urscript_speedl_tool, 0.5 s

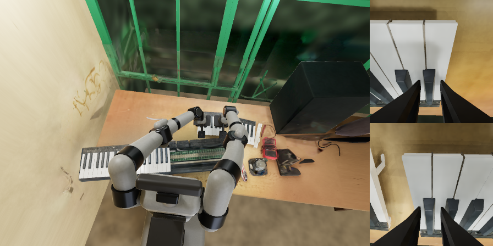R 255 1189 615, 1 98 18, -100 0 4, 25. L 130 1190 625, 1 96 26, -100 0 4, 25. Camera 1230, 2 88 47, 100 -2 0

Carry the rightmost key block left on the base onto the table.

speedl(in_tool([0.001, 0.010, -0.047, 0.00, 0.00, 0.00]), a=5) # right
rq_move(182) # right
speedl(in_tool([0.000, 0.012, -0.043, 0.00, 0.00, 0.00]), a=5) # left
rq_move(181) # left
